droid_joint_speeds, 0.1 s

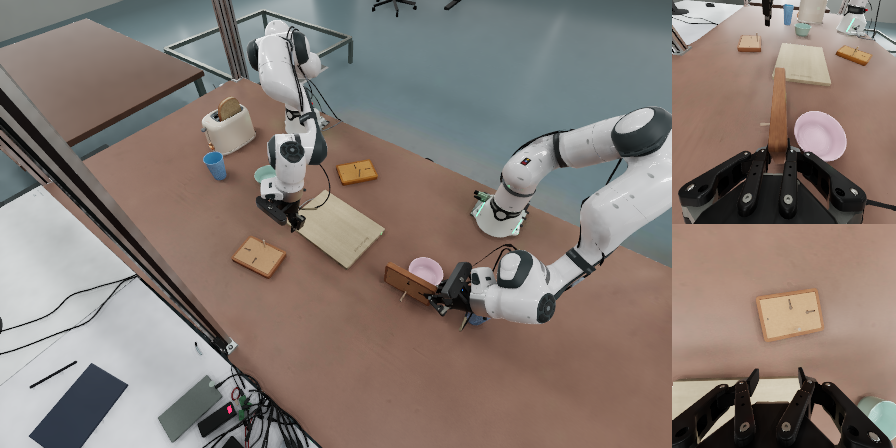R joints 32 42 12 -79 -20 118 52, 570 -80 127, 10 -16 -98, -1 -99 16, 66. L joints 74 38 -65 -135 -11 139 107, 484 458 97, -5 -69 -72, -100 -2 8, 23. Camera 1017 493 1056, -48 -37 -80, -60 80 -1

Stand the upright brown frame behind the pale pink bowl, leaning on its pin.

[0.10, 0.06, -0.19, 0.06, 0.00, 0.02, 0.65, 0.26, -0.27, 0.15, 0.32, 0.28, 0.12, -0.22, -0.10, 1.00]
